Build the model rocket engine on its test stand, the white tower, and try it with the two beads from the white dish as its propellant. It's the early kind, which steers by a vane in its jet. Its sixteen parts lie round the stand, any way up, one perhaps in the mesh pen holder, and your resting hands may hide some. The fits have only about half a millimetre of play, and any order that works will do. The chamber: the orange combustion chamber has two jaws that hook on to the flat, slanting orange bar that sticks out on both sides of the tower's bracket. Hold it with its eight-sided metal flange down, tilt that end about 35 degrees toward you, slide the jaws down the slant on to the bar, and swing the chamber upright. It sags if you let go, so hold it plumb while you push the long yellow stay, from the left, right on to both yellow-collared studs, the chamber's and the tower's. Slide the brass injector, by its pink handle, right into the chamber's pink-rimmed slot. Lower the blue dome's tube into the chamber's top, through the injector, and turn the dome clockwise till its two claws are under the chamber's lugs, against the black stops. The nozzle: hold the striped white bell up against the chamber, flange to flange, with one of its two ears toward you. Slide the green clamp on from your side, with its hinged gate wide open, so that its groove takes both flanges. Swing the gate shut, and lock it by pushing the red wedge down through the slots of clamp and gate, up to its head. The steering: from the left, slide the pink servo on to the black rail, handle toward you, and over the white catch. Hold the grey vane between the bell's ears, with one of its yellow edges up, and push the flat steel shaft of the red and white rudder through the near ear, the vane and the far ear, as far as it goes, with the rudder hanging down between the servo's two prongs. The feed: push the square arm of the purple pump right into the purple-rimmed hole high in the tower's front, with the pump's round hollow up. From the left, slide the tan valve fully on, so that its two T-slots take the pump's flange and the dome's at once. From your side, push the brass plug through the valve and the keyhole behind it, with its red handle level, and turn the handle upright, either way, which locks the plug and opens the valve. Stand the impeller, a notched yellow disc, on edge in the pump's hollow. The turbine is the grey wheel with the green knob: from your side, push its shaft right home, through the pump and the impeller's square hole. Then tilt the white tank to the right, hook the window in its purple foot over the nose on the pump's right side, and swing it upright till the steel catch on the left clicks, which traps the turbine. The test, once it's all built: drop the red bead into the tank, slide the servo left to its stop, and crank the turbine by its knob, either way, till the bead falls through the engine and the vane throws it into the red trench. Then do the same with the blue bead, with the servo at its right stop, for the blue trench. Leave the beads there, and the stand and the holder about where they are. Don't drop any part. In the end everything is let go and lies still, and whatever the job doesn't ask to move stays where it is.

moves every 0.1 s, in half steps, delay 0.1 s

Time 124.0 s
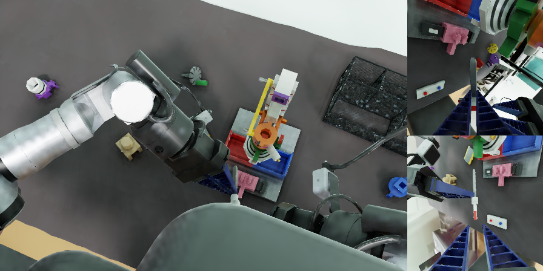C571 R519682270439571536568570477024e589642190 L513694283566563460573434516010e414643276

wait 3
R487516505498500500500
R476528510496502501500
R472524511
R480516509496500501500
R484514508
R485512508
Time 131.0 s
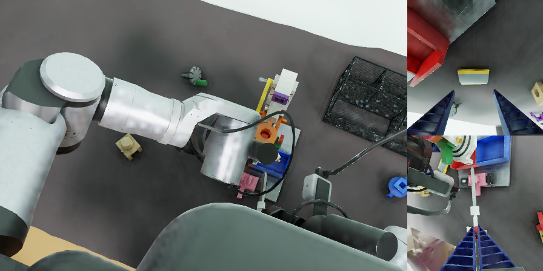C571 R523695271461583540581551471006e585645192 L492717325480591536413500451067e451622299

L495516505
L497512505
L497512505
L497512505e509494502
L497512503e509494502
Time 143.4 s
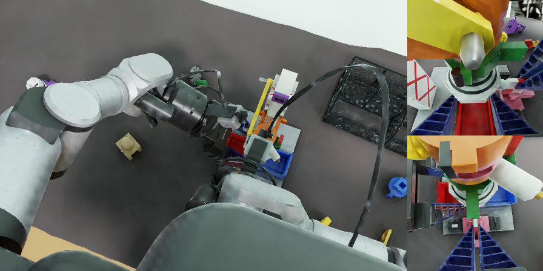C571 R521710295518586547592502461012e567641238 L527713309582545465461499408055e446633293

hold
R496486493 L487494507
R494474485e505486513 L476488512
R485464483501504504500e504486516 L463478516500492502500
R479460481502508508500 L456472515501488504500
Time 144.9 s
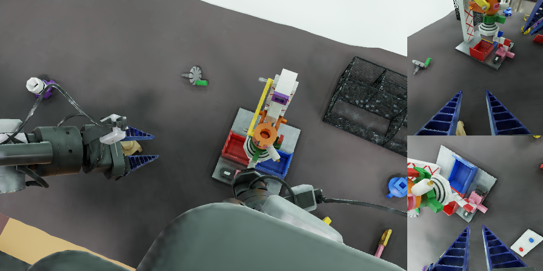C571 R520697283506591542513541410022e572648222 L470699308584549524527501404041e381609268

R575502479502560532500 L392516488501454496500
R583504479502562531500 L409520492501458496500
R587508478501562529500 L441522503503466495500
R591510477501562529500 L460526506501472496500
R596512471501564527500 L483522513501478496500
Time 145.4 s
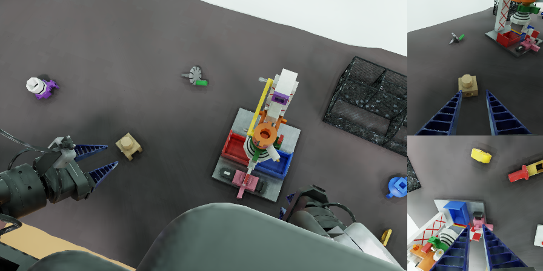C571 R540698278504591541451537421022e581649198 L449703306572545553559500419041e375614241

R600514470501564527500 L495522514501482498500
R597518467500564525500 L504518516502492500500
R600520464498566523500 L507514513
R591522460498566523500 L506508509
R593522460497566519500 L502506500
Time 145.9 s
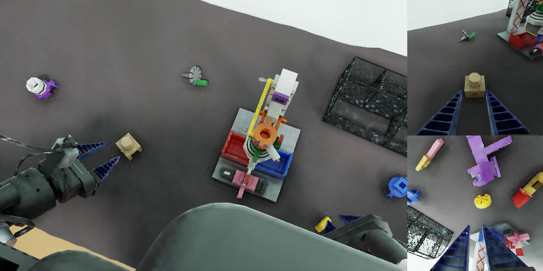C571 R565702270505592538408520465022e580646177 L449707309568542560567500426041e378621236

R577522456497566519500 L498504499
R573520455496566517500 L498504499
R555518457495556514500 L498504499
R543514460494548510500
R523508478497528505500e472512495
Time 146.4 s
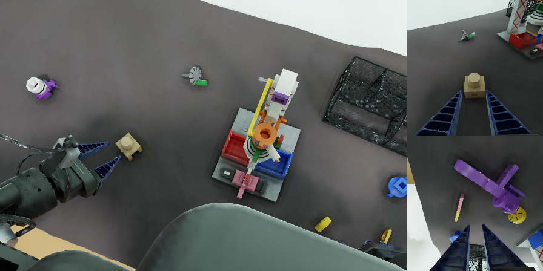C571 R583707259510595530402504521022e573646168 L449707309568542560567500426041e378622236

R509502494500508502500e483508498
hold
hold
hold
R505504488499512502500
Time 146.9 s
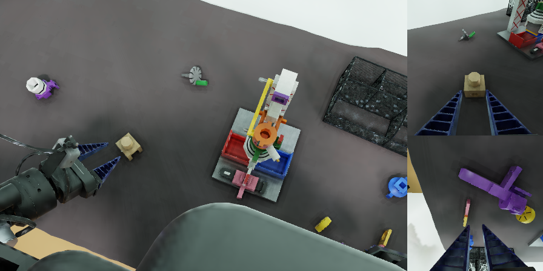C571 R585708257511595529404503528022e569648167 L449708309567543560567500425041e378622236

R515506478497524503500
R516506475497526503500
R512506481499522502500
R508512492498512500500
R504518501
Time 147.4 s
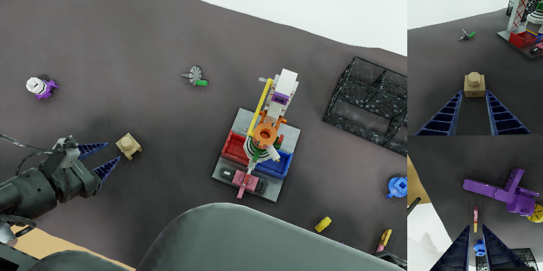C571 R588710252514596525410501545022e566649166 L449708309567543560567500425041e378622236

R501512504
R499504502
hold
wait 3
R500516506495506503500
R501528512489512507500
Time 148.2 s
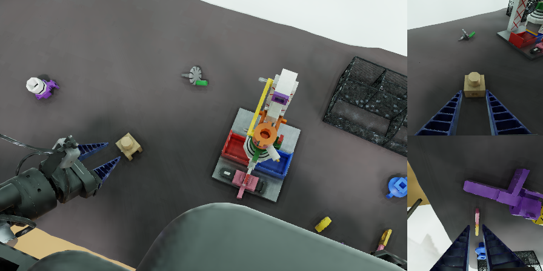C571 R589712253514596523411501546022e565650168 L449708309567543560567500425041e378622236

R501522510489510507500
R501518506494504501500
R501518504
R500518502
R502514501
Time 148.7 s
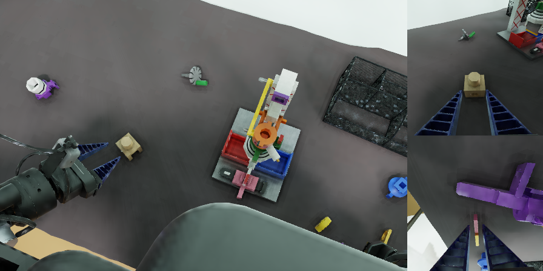C571 R589718255512598517414502551022e566652174 L449708309567543560567500425041e378622236

R500512502
R500510502
R500512502
R500510502
R500506500500500500477
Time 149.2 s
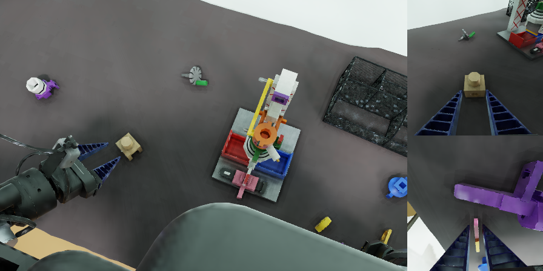C571 R589721255512598517414502551022e565653175 L449708309567543560567500425041e378622236

R500502500500500500477
R500500498500500500491
R500500498500500500495
R500502498500500500494
R500502498500500500494
